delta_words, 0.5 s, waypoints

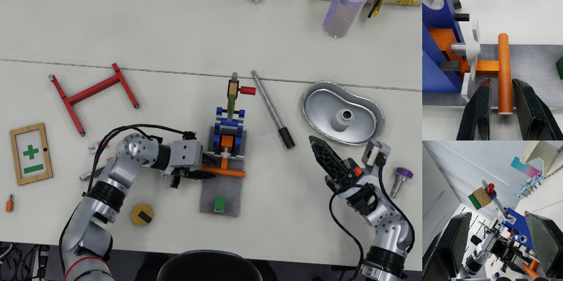R 183 776 229, -67 -29 68, 12 86 49, 55. L 3 905 213, 87 48 -10, -11 0 -99, 20. Camera 925, 0 96 29, 100 0 0

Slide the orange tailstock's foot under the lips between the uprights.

R left 9 down 13 away 22 tipnear 2 tipright 22 close 11 L left 16 up 11 near 1 cw 1 close 2
